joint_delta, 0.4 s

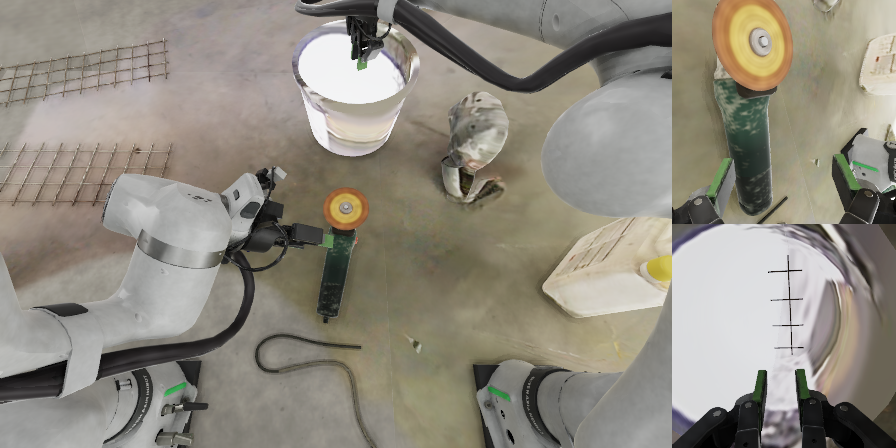R joints 19 43 11 -62 -9 110 98, 701 -43 253, 9 3 -100, -91 -41 -9, 24. L joints -13 -13 -30 -161 -108 145 65, 283 44 156, 9 -73 -68, -21 -68 70, 82. Camera 77 4 721, 40 0 -91, 1 -100 0

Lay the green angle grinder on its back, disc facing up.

R489447506448508488483500 L500500500500500500500499
